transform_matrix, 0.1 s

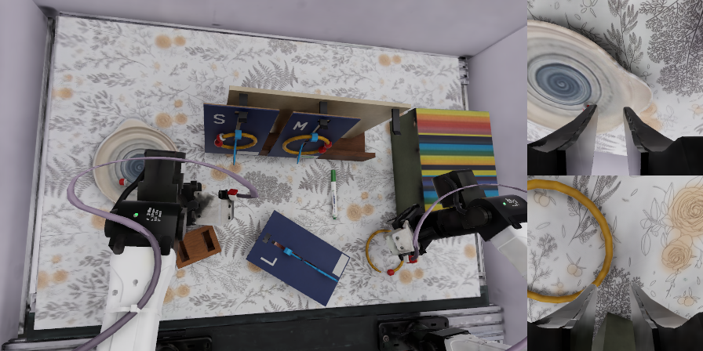R 269 -234 52, -23 39 -89, 90 43 -4, 26. L 339 312 89, 17 -5 -98, -99 -3 -16, 21. Camera 315 218 702, 12 -19 -97, -1 -98 19
right matrix: -0.363 0.903 -0.230 0.269 0.813 0.428 0.395 -0.234 0.455 -0.043 -0.890 0.052; gripper: 0.026
left matrix: 0.018 -0.986 0.165 0.339 -0.998 -0.027 -0.050 0.312 0.054 -0.164 -0.985 0.089; gripper: 0.021

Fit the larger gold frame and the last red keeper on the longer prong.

right matrix: -0.360 0.905 -0.226 0.265 0.809 0.424 0.408 -0.233 0.465 -0.036 -0.884 0.054; gripper: 0.027
left matrix: -0.017 -0.994 0.112 0.360 -0.997 0.008 -0.080 0.343 0.078 -0.113 -0.990 0.091; gripper: 0.022
